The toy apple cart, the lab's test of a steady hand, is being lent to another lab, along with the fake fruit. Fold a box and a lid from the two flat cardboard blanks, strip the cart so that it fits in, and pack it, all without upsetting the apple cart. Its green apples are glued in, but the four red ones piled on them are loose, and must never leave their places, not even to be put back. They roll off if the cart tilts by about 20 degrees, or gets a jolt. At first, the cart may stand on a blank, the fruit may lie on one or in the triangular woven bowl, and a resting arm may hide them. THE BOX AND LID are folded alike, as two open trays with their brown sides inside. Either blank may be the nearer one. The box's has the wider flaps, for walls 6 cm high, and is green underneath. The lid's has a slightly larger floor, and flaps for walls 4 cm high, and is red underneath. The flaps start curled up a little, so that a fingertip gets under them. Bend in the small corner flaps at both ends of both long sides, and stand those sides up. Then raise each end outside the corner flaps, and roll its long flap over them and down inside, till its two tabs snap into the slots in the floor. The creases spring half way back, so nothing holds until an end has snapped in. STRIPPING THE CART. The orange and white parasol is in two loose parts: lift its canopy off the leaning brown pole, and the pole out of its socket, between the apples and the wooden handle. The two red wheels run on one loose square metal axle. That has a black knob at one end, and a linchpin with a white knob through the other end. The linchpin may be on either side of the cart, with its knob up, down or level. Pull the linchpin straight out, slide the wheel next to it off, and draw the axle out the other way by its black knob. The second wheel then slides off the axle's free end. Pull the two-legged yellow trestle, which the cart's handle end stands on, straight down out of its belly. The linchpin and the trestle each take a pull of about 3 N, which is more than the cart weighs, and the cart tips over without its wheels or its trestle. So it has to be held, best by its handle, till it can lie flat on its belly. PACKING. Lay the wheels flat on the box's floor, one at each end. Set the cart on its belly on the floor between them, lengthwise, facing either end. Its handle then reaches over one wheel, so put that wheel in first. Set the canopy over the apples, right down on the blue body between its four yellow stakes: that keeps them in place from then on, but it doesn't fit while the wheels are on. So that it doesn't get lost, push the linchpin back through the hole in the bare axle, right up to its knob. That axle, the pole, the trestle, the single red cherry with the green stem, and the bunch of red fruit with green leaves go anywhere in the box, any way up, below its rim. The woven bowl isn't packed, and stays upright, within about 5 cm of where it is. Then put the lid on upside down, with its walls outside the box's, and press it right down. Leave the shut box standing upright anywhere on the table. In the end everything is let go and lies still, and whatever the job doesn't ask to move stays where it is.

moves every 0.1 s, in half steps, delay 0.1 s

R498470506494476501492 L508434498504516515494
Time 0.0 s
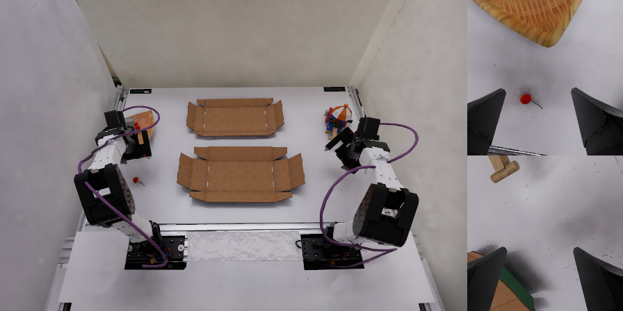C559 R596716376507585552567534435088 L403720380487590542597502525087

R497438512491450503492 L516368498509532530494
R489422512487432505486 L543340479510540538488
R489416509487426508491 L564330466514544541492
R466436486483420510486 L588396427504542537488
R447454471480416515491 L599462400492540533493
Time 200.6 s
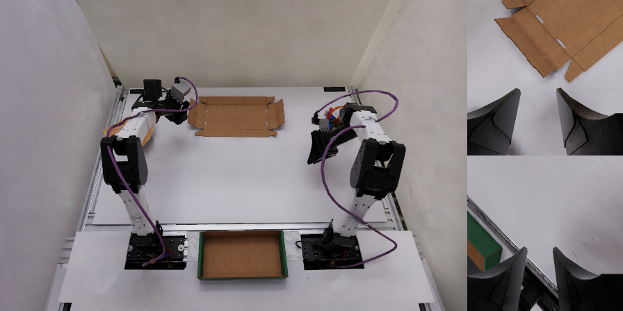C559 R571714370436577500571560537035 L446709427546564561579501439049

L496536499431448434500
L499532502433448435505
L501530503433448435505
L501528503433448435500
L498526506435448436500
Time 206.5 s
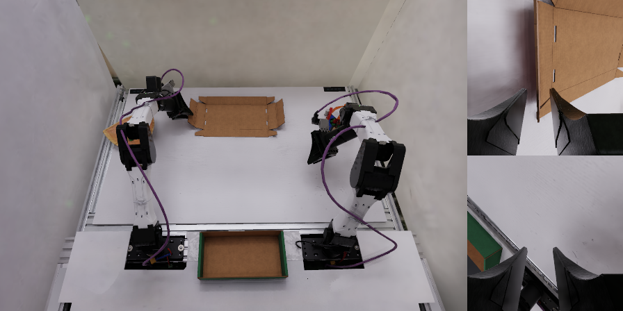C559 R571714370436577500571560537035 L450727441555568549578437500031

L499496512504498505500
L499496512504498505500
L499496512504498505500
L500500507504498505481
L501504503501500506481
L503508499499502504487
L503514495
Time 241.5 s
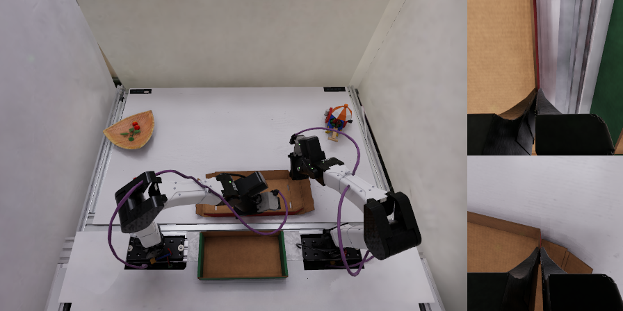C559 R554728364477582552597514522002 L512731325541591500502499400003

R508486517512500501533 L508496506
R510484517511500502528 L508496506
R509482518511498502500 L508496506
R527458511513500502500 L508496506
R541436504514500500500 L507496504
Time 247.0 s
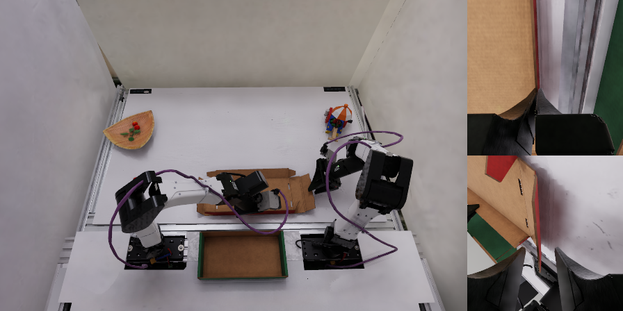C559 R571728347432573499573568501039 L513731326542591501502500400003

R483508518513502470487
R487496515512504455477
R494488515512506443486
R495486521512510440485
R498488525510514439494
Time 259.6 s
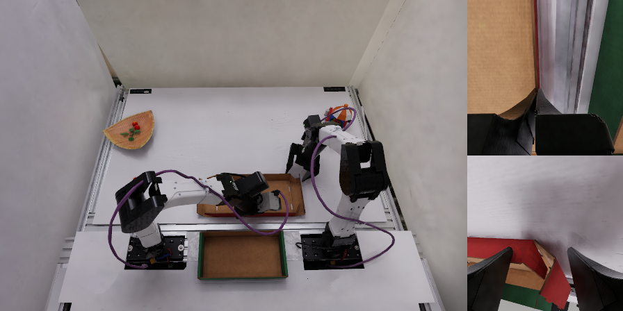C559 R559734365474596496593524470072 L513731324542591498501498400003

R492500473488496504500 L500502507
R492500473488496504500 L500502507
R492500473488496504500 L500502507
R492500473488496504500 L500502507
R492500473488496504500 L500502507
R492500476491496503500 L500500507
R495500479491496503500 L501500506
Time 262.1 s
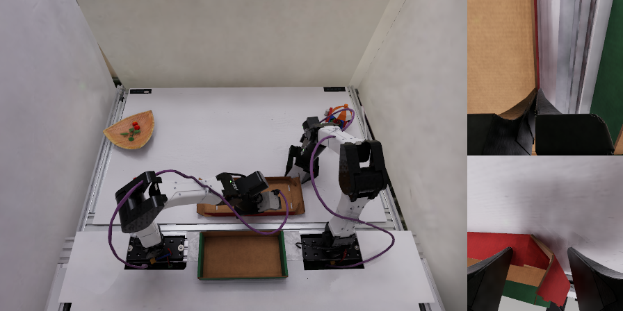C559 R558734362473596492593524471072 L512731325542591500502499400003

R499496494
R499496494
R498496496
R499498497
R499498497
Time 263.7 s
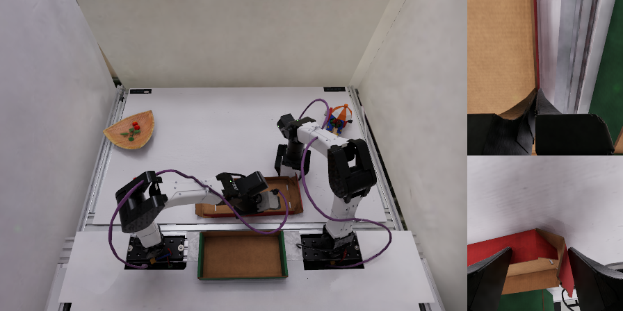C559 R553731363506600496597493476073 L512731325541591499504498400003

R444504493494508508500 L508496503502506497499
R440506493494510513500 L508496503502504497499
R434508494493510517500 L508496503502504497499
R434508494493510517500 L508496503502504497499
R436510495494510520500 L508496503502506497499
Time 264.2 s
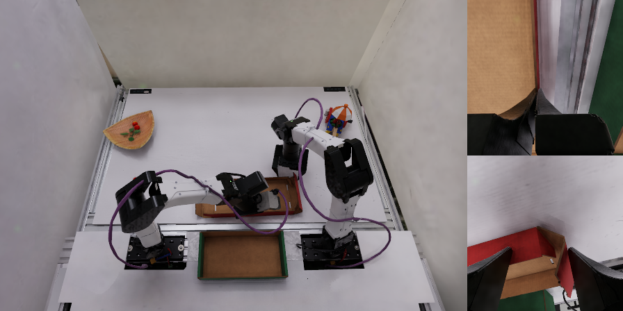C559 R552730363513599496596486477073 L512731325541591499504498400003

R437510496493512522500 L508496503502506497499
R438510494494512523500 L508496503502504497499
R438510494494512523500 L508496503502504497499
R440508496496512524500 L508496503502504497499
R440506496496510527500 L508496503502506497499
R440506496496510527500 L508496503502506497499
R440506496496510527500 L508496503502504497499
R440506496496510527500 L508496503502504497499
R440506496496510527500 L508496503502504497499
R440506496496510527500 L508496503502504497499
R440506496496510527500 L508496503502504497499
R440506496496510527500 L508496503502504497499
R440506496496510527500 L508496503502504497499
R440506496496510527500 L508496503502504497499
R440506496496510527500 L508496503502504497499
R440506496496510527500 L508496503502504497499
R440506496496510527500 L508496503502504497499
R440506496496510527500 L508496503502504497499
R500500500500500500500 L508496503502504497499
L508496503502504497499
L508498503502504497499
L508496503502504497499
L505498503
L502500501501502498499
L500500500500500500499
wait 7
R500500500
hold
hold
hold
hold
hold
hold
R509504504490504510500
R519508508480508518500
R522508507478510521500
R522508507484508528500
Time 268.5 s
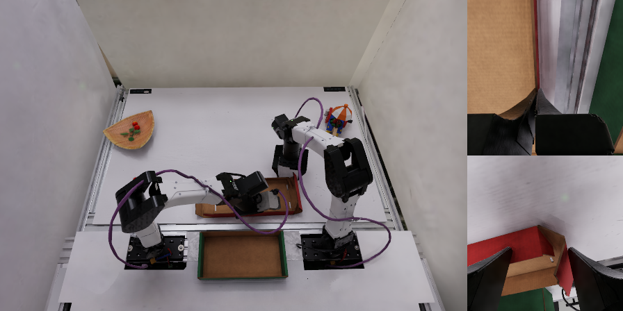C559 R553730362507599490597491476073 L512731325541591500503498400003

R520504509495504525500
R521502512505502525500
R520500513506500519500 L497500498
R518500517512500518500 L497500498
R514500519515498520500 L495500497
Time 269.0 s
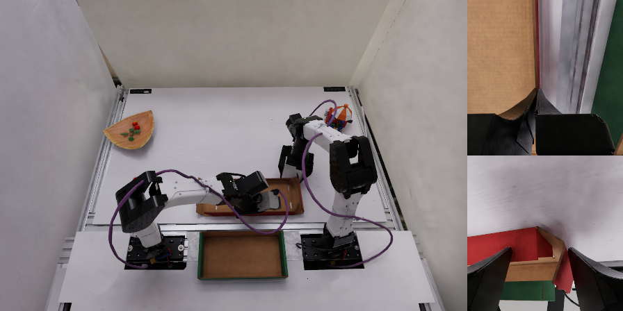C559 R555732361491598484596504472073 L512731326542591500503499400003

R514502519519500522500 L495502497
R513502521519500525500 L495500497
R510502521518498517500 L495500497
R509500523515498510500 L493502496
R509498523513498502500 L493500496
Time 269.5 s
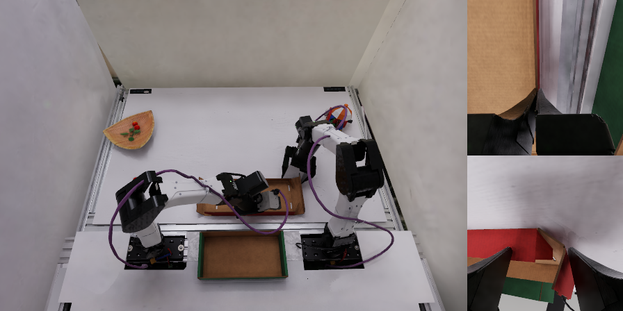C559 R555733361477597488594519471073 L512731326542591500503499400003

R511496522513500499500 L493500496
R511500522509500497500 L493500496
R513502523509500494500 L493500496
R513502523509500494500 L493500496
R513502523509502494500 L493500496
R515502525509502494500 L493502496
R515502525509502494500 L493502496
R515502525509502494500 L495500497
R515502525509502494500 L495500497
R515502525509502494500 L495500497
R513502523509502494500 L493500496
R511502522509500494500 L495500497
R510502521508500496500 L495500497
R510502521508500496500 L495500497
R510502521508500496500 L495500497
R510502521509500494500 L495500497
R510502521509500494500 L495500497
R508502520508500496500 L496500495
R508500520508500496500 L495502494
R508500520508500496500 L496500495
R508500520508500496500 L496500495
R508500520508500496500 L495500494
R508502520508500496500 L496500495
R509502518508500496500 L495500494
R509502516505500496500 L495502494
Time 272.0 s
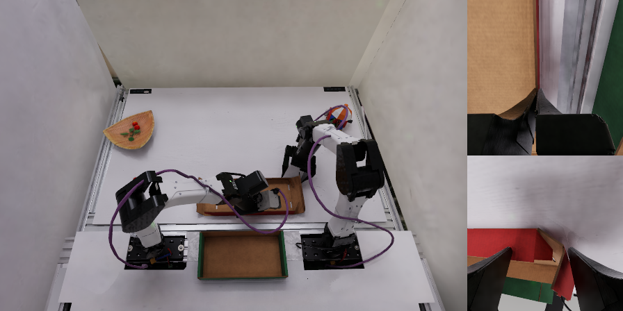C559 R555732362477597489594519473073 L512731326542591501504499400003

R508502513505500496500 L496502492
R508502513505502496500 L496502492
R508504510 L494502491
R508504510 L494502491
R508504510 L494502491
R508504510 L494502491
R508504510 L494502491
R508504510 L494502491
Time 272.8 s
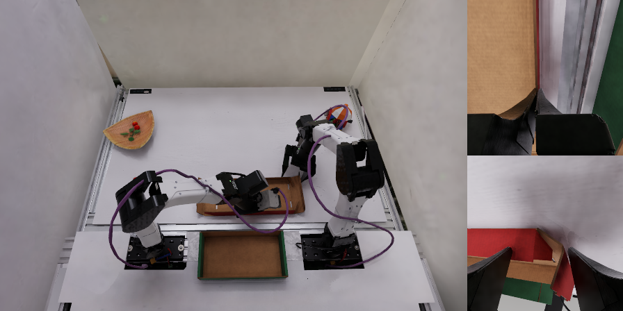C559 R555732362477597490594519473073 L512731326542591501504499400003

R506504509 L494502491
R504502508 L494502491
R504502505 L496502492
L496502492
L496502492
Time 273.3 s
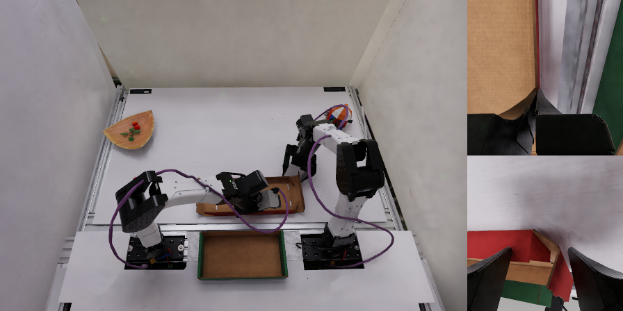C559 R556733363479597491595518473073 L512731326542591501505499400003

L496502492
L496502492
R499494516503498502500 L501498498500500500498
R499490533507496504500 L505496506502498497498
R486488531505496496500 L505496506
R474486524501498488500 L507496504
R464484507497498479500 L505496503
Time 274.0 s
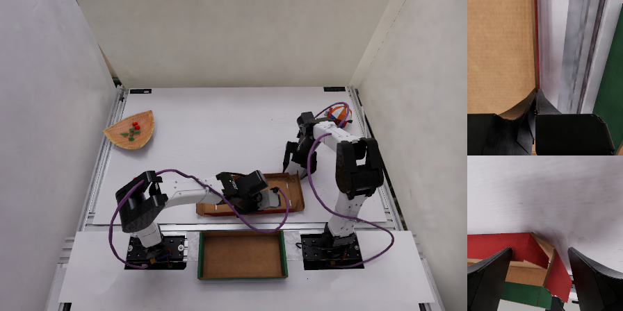C559 R557732367481598494595517474073 L512731327542591502507499400003

R455482498499500473500 L506496502
R460486495499500480500 L507496500
R466490489496504485500 L504498498499506497499
R472492488495506489500 L501500496498508499499
R467492488492506490500 L501500496498508499499
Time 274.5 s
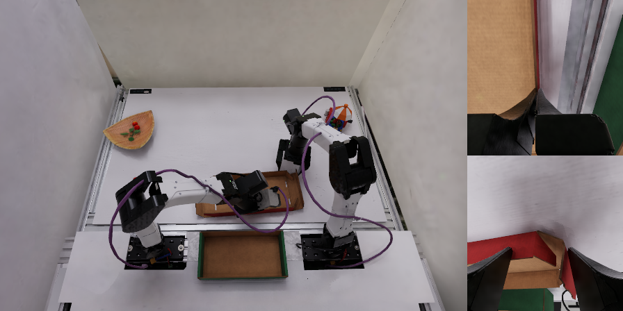C559 R553730368495600495597503475073 L512731327541591503508499400003

R465492488494504491500 L502500497498508499499
R466492489495502494500 L502500497498508499499
R469494489 L502500497498508499499
R471494490495502504500 L502500497498508499499
R471496490496502507500 L502500497498508499499
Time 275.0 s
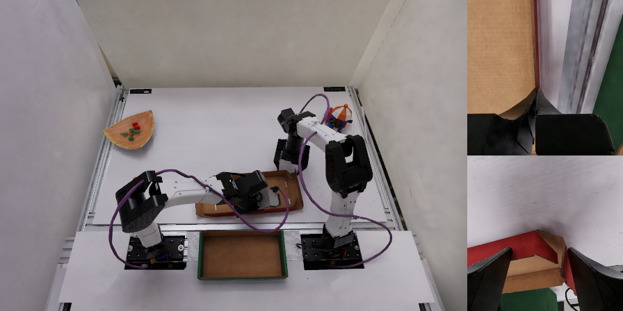C559 R552730368503600495596496474073 L512731327541591503508499400003

R472496488496500507500 L502500497500508500499
R472498484494500505500 L503500495501508498499
R476502479491500506500 L503500495501506498499
R476504474489500505500 L503500495501506498499
R478506473489500505500 L503500495501506498499
R478506473489500505500 L503500495501506498499
R476506474489500505500 L503500495501506498499
R478506473489500505500 L503500495501506498499
R476506474489500505500 L503500495500506500499
R476504474489500505500 L503500495
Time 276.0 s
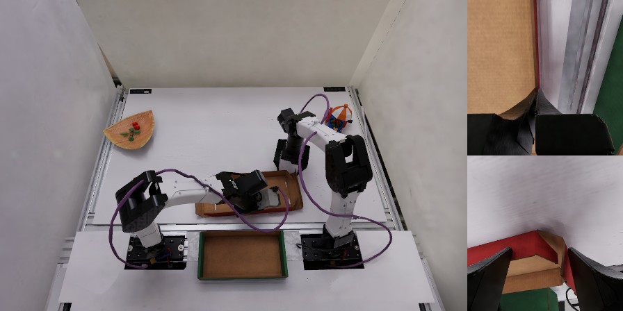C559 R552730368503600495596496473073 L512731327541591502508499400003

R476506474489500505500 L503500495
R476506474489500505500 L502500497
R476504474489500505500 L502500497
R476506474489500505500 L502500497
R476504474489500505500 L504500498
R476504474489500505500 L504500498
R476506474489500505500
R476506474489500505500 L504500498
R495504487489498502500 L503500499501500498499
R508502498488498499500 L501500503500498500499
R518500505489496498500
R517500507489496498500 L501500503500494500499
R518496502496496507500 L501500503500494500499
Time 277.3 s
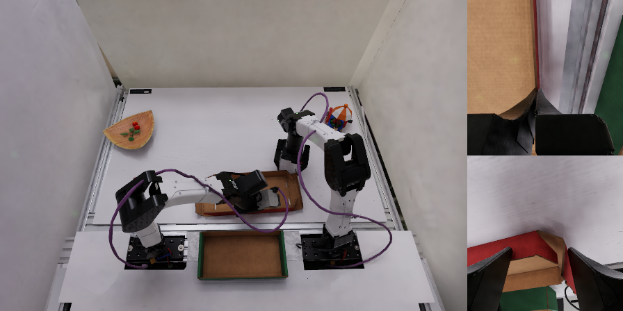C559 R554730368504600491596494474073 L512731327541591502505500400003

R513490499500494517500 L501500503498492499499
R505492496504494529500 L502500501498492499499
R496498495507492539500 L500500500498492499499
R489500495512492547500 L501500498496492499499
R484498499514490551500 L499500497496494499499
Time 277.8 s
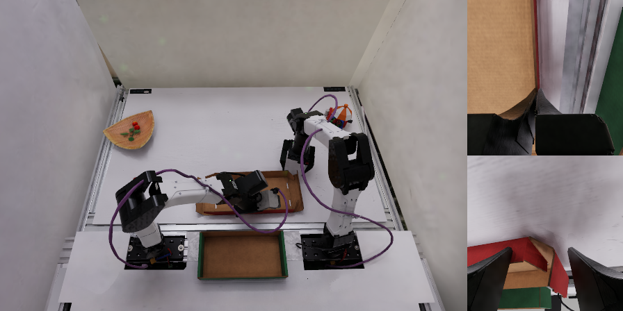C559 R558732368493599490597504475073 L512731327541591502503500400003

R480494501512492539500 L500500500496492499499
R478490504510492528500 L500500500496490499499
R477486506509492518500 L499500502497490501499
R476486503509494516500 L499500502497490501499
R477490499505496513500 L499500502497490501499
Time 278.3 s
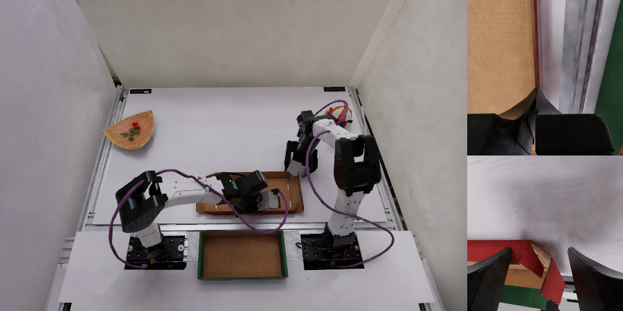C559 R559733368483598492596515477073 L512731326541591501502500400003

R476494496502498511500 L499500502497490501499
R477498491498500511500 L499500502497490501499
R477500491496500509500 L499500502497490501499
R477498491496500509500 L499500502497490501499
R478498490496500509500 L499500502497490501499
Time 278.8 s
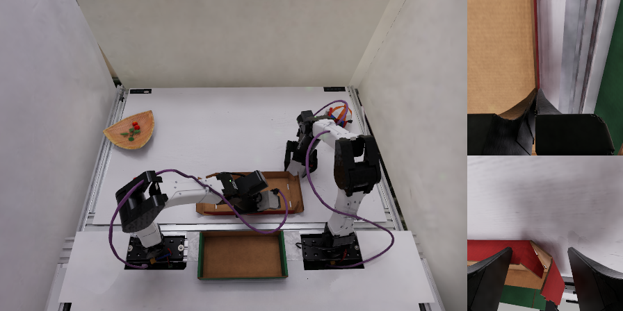C559 R559733368482598492596516477073 L512731326541591501503500400003

R478498490497500508500 L501500503498492499499
R479498488497500508500 L501500503498494499499
R481498489497500508500 L499500504
R482500488496498507500 L499500504
R482500488496498507500 L499500504
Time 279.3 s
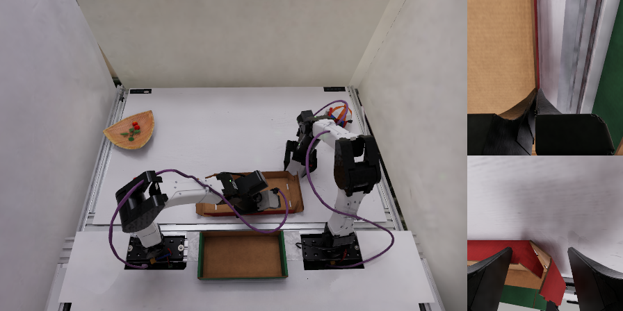C559 R558733368481598493596517477073 L512731326541591500505498400003

R482500488496498507500 L499500504
R482500488496498507500 L499500504
R482498488496498507500 L499500504
R482500488496500507500 L499500504
R486500488496500507500 L499500504
R488500489497500505500 L499500504
R490500490 L498500506
R490500490 L498500506
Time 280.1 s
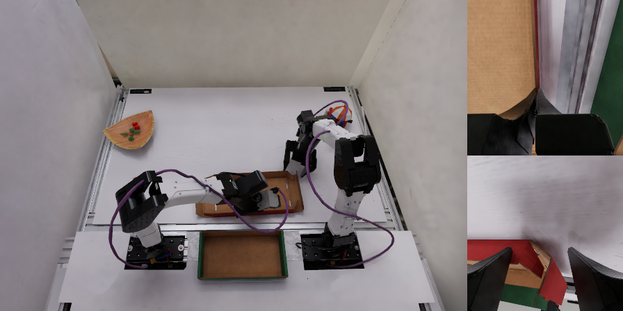C559 R558733368480598493596518477073 L512731326541591500506498400003

R491500489 L499500504
R491500489 L499500504
R491500489 L499500504
R491500489 L499500504
R491500489 L499500504
R491500489 L499500504
R491500492 L499500504
R493498496 L499500504
R495498497
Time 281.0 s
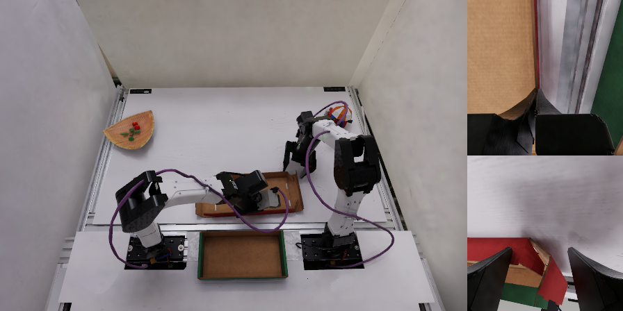C559 R557734367479597492595519476073 L512731326541591500506498400003

R497498498
R497498498
R497498498
R497498498
R497498498
R497498498
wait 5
R489500502503500507500
R478502504507502514500 L500498500498500499499
R469500506508502513500
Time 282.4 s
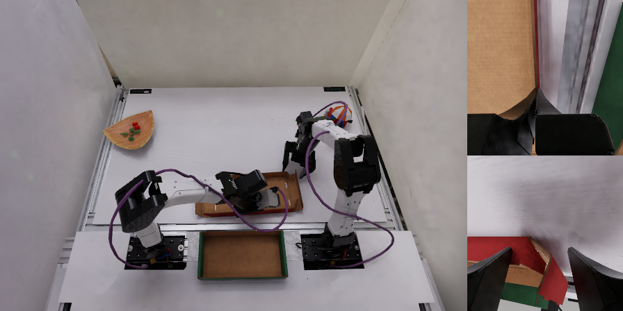C559 R556734367478597492595520476073 L512731326541591501507498400003

R466494508508500510500
R465486512508500506500
R465482515508500506500
R474482514504502491500
R482482509500502476500 L500500500500498500499
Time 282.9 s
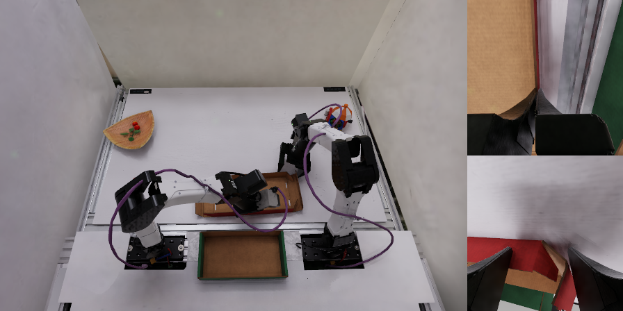C559 R551735367475597493595523477073 L512731326542591500506498400003

R482478509500502471500
R483480508501502474500
R488486504500506478500
R489490502499506480500 L504500498
R481488499499506480500 L504500498
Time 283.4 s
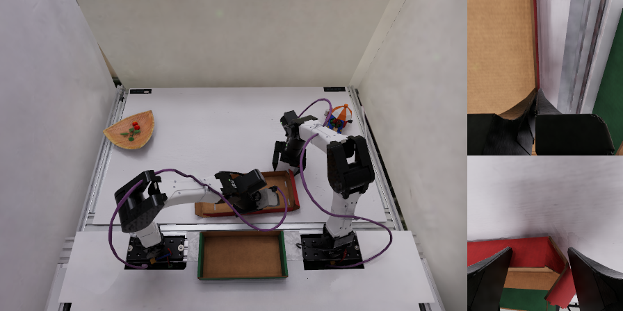C559 R548732367488599495597510479073 L511731327542591501507497400003

R475488498499504480500
R478490500499504487500
R479492498498504492500 L504500498
R481494496497506493500
R478494497497504493500
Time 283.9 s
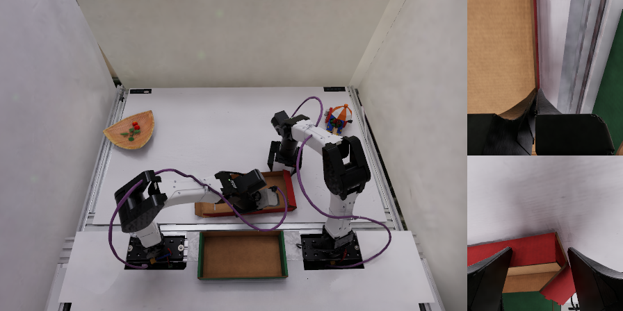C559 R545731367498600497597501478073 L511731327541591501508497400003

R473494496497504493500
R476494496
R482496498
R485496497
R487496498
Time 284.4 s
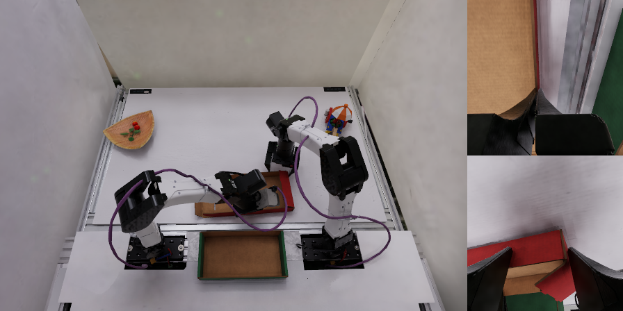C559 R544731367502600498597498477073 L511731327541591501508497400003

R487496498
R486498493493502503500
R487498487492502504500
R487498487492502504500
R487500487492502504500
R486500488492502504500
R486500488492502504500
R486498488492502504500
R487500487492502504500
R486498488492502504500
R486500488492502504500
R486500488492502504500
R487500487492502504500
R486498488492502504500
R487500487492502504500
R487498487492502504500
R486492488503488502500 L498500499
R485486490514476500500 L494500498500498500499
R484486492512476501500 L494500498
R483484493509478501500 L494500498
R485474494508488534505 L494500501
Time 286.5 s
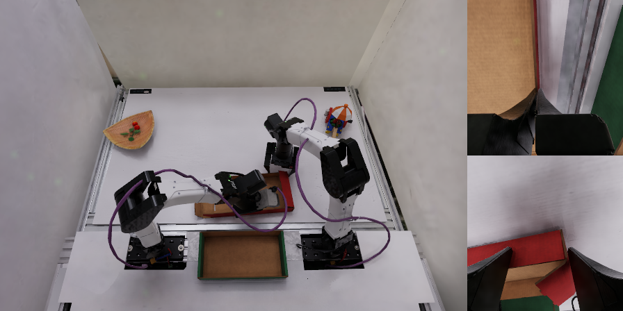C559 R543731366504600504599497483073 L511731326541591501508497400002

R487466494510494567500 L496500502
R491458492512494596500 L499500502
R492448494516490612500 L502500504
R493460500513476616500 L503500507
R494474501515464617500 L501500506
